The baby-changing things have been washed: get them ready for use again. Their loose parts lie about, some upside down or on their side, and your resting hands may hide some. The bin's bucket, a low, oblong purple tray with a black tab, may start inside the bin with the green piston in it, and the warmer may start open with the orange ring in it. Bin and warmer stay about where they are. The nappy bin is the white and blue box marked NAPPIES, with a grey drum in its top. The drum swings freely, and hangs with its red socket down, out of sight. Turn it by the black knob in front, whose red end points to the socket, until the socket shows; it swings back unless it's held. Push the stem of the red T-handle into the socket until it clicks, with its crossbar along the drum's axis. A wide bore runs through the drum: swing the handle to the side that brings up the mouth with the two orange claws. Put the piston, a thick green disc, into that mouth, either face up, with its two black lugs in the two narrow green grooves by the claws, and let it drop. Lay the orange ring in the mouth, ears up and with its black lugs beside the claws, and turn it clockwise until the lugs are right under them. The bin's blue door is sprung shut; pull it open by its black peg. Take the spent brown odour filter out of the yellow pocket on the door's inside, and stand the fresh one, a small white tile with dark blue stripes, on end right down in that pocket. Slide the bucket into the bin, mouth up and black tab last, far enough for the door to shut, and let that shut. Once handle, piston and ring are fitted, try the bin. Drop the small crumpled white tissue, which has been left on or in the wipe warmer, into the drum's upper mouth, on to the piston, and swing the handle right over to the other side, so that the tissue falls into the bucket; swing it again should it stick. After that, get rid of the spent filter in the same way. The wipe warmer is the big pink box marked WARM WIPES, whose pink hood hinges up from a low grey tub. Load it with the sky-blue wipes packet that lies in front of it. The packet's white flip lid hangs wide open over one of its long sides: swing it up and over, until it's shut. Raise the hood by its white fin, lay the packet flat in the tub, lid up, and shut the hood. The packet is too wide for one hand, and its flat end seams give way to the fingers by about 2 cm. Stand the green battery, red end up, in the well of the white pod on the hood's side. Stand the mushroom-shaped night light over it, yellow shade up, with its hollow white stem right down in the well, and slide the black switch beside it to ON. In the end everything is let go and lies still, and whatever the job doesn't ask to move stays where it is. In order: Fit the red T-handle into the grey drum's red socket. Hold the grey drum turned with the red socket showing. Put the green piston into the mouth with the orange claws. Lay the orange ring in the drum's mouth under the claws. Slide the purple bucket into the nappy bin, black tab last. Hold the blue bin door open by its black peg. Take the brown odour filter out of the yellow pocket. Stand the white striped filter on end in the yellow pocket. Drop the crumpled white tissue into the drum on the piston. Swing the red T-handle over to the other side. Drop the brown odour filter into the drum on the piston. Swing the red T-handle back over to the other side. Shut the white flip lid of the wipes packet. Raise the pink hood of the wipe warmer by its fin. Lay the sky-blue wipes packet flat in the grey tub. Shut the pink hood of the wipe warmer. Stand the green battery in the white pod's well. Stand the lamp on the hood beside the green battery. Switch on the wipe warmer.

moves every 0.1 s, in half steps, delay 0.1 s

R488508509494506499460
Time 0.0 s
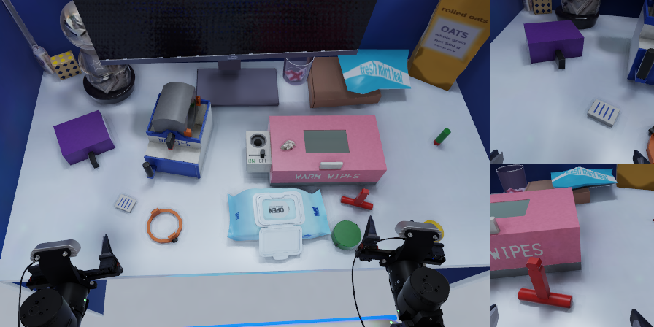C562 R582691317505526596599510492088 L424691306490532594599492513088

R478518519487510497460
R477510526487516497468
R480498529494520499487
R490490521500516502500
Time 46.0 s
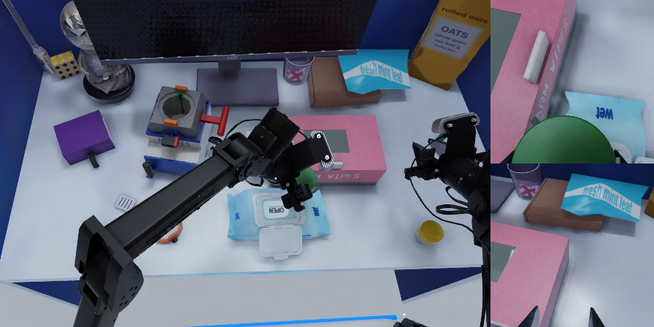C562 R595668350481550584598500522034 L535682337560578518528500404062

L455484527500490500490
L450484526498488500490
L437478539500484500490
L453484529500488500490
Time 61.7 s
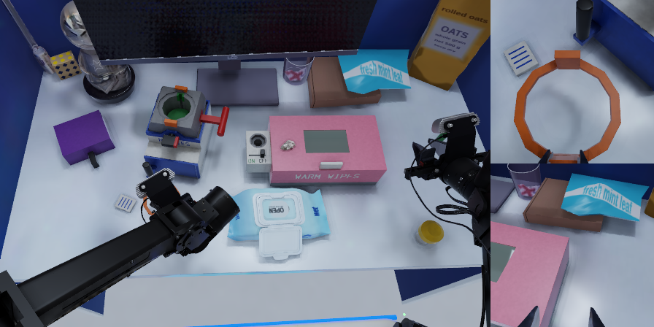C562 R595668350481550584598501522034 L465691325463576554581498559018

L503412577496516501490
L505416579496516501490
L506418581497516503490
L507444568497516503490
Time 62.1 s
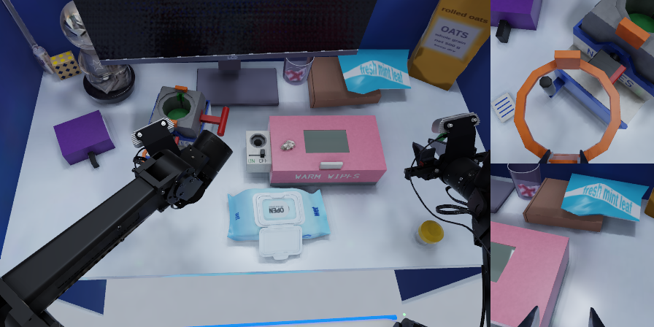C562 R595668350481550584598501522034 L466673341467576556585498553018

L508468554496514501490
L513492557496514501490
L515504568498516498490
L514510573500516498490
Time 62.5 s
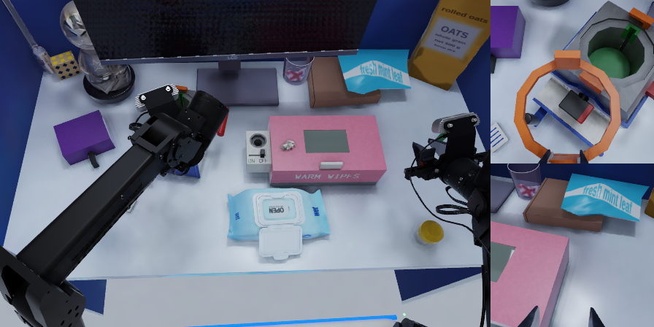C562 R595668350481550584598501522034 L467668353470576557589500546018

L511504547502510498490
L511498539502508498490
L513496538502508498490
L511500539502508498490
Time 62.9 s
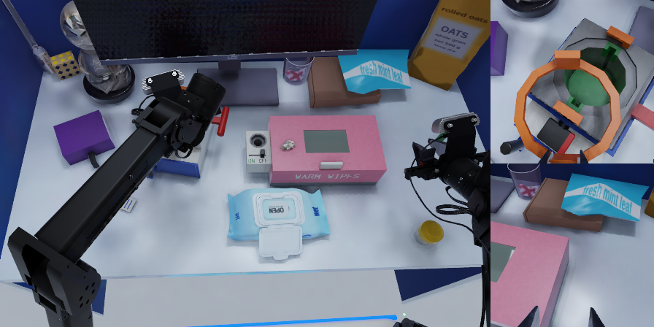C562 R595668350481550584598501522034 L468669362473576559591501541018

L506500534502508498490
L509496529503506495490
L508496525503506495490
L509498521501504496490
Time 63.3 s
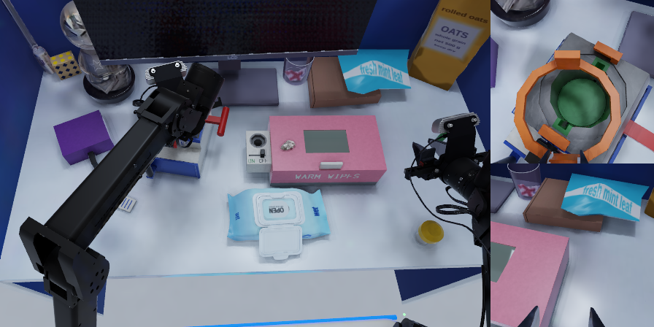C562 R595668350481550584598501522034 L468670368474576559592501538018

L509496521501504496490
L506498519
L506498517502504498490
L505498511
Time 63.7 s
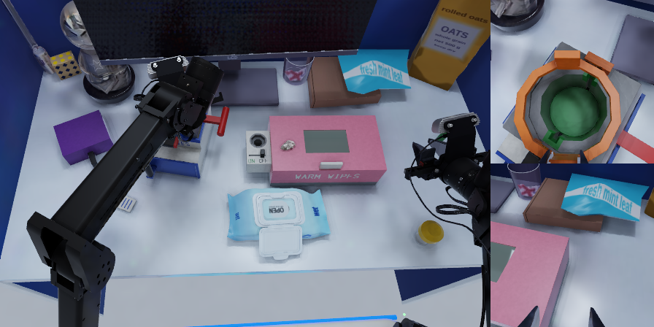C562 R595668350481550584598501522034 L469670371476577559593501537018

L506496507
L505494505
L505494505
L505496505
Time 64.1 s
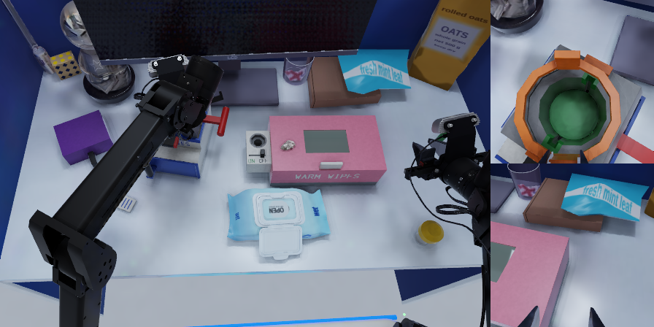C562 R595668350481550584598501522034 L469670372476577560593501536018

L505496503
L505496503
L503496503
L502498502
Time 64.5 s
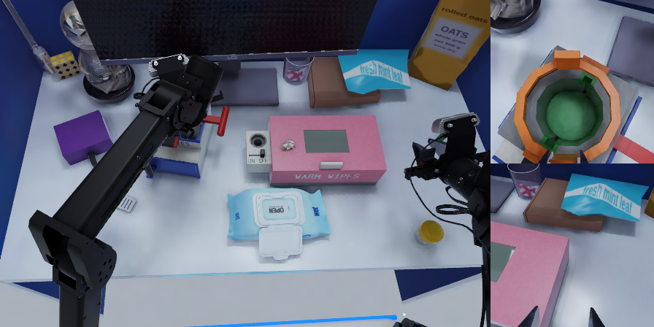C562 R595668350481550584598501522034 L469670372477577560593500536018

hold
hold
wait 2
L500506498
L500510500
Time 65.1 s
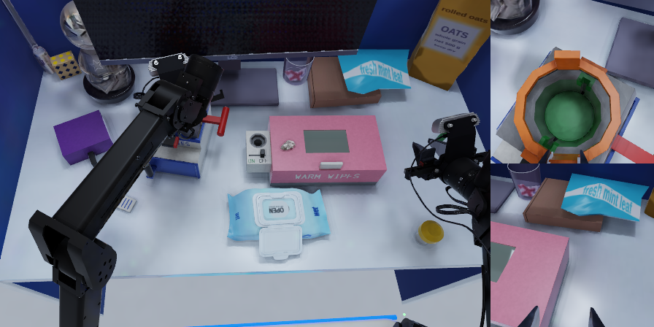C562 R595668350481550584598501522034 L469670372477576560593500536018

L498508500
L498504500
L498504500
L498504500500500498490
